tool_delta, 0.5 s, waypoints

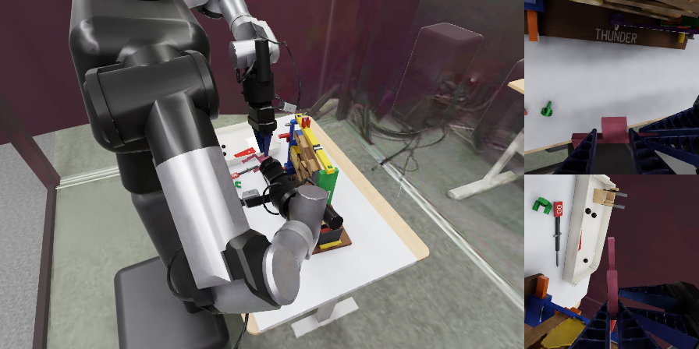R 3 620 634, -38 34 86, -36 -91 20, 8. L 5 613 681, 13 94 -31, 38 -34 -86, 32. Camera 821, 0 72 69, 100 0 0

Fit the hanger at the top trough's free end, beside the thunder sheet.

R500500500500500500492 L507504442493501502501
